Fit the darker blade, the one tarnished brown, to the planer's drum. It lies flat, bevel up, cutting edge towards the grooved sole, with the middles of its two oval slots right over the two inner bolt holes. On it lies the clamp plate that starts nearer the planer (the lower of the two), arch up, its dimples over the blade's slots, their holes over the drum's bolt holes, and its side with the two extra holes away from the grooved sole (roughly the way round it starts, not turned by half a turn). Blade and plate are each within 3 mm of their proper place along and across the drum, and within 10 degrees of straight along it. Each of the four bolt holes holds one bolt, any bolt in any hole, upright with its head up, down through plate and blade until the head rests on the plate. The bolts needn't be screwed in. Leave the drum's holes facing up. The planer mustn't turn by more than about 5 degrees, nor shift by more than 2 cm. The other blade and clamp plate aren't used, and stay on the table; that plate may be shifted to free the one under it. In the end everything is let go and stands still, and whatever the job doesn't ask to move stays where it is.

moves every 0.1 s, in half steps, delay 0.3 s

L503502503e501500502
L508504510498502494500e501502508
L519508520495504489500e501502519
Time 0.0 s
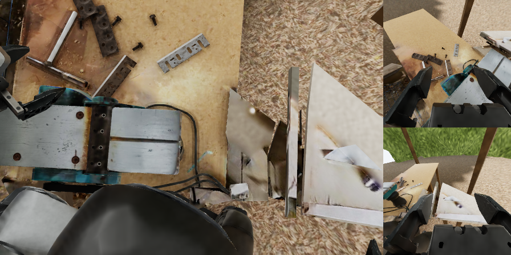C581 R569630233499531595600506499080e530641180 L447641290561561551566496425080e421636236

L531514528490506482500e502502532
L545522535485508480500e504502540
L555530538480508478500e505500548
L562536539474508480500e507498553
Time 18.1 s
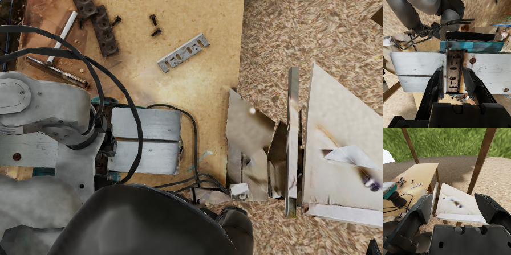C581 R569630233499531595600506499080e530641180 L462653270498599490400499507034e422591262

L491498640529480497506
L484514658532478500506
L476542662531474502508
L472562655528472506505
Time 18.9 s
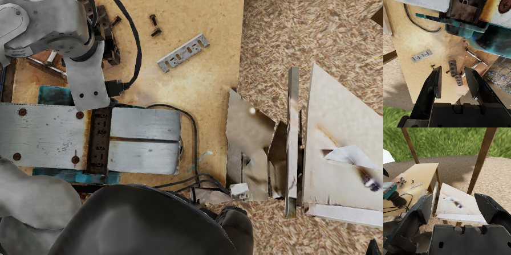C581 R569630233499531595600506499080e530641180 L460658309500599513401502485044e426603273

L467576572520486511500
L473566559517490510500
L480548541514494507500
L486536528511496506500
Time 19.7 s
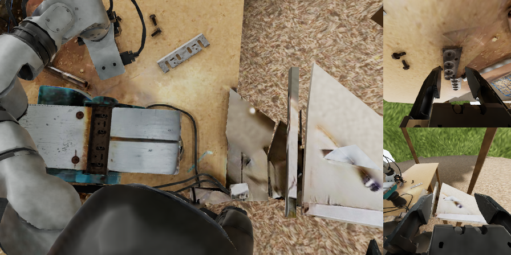C581 R569630233499531595600506499080e530641180 L452684329487595527405496469045e438620281

L502492510
L502492510
L503494507
L502494506
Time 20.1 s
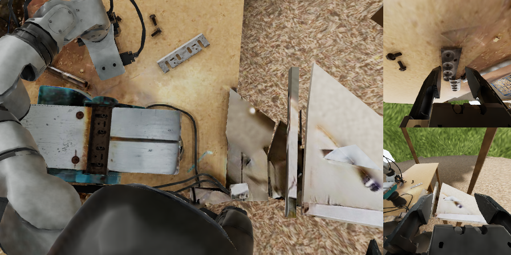C581 R569630233499531595600506499080e530641180 L452685330486595527405495469045e438621281

L503496503
L503496503
L501498502
hold
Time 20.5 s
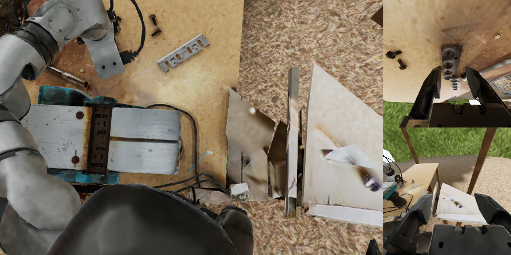C581 R569630233499531595600506499080e530641180 L452685330486595528405495469045e439621281

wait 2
L500508500502500499500
L501516497506500498500
L499522498
L501522497
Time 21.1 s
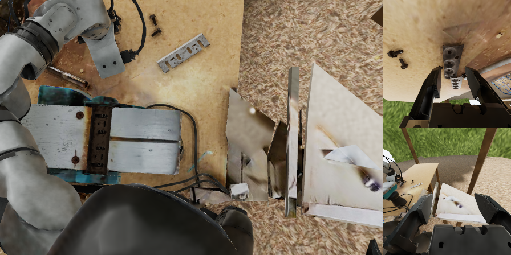C581 R569630233499531595600506499080e530641180 L452684331487595529405496469045e439621281

L498516501
L497516497
L497512497
L498508496
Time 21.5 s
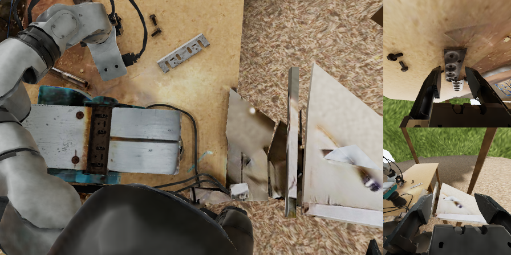C581 R569630233499531595600506499080e530641180 L453687331488594531405498470045e438622281

L496506495
L496506495
L497506497498500501460
L498504496498500501460
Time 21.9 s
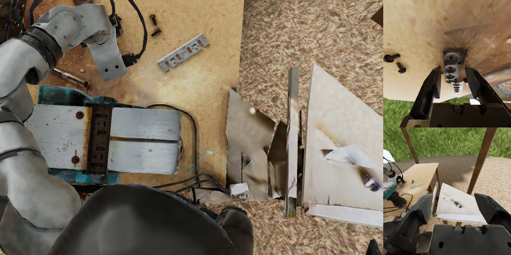C581 R569630233499531595600506499080e530641180 L453688331488594532405498469045e439622281

L500504496498500501468
L502504495498500501470
L500504496498500501470
L500504496497500499470
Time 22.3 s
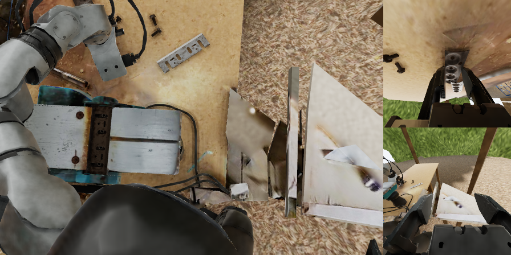C581 R569630233499531595600506499080e530641180 L452688331488594532405498469030e439622281

L500500496493500499490
L500494496488500496490
L500490496484500494490
L501488497482500492490
L503488492484500494490
L506488489484500494490
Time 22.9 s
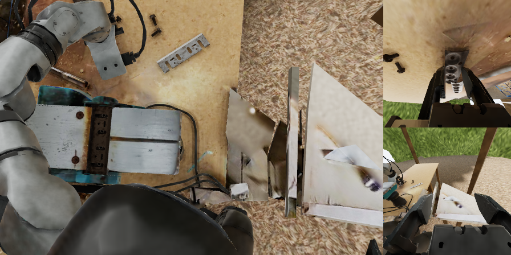C581 R569630233499531595600506499080e530641180 L452688331488595528405497469030e440622281

L510488483486500493490
L511488480487498495490
L515488479491498495490
L515488479494500496490
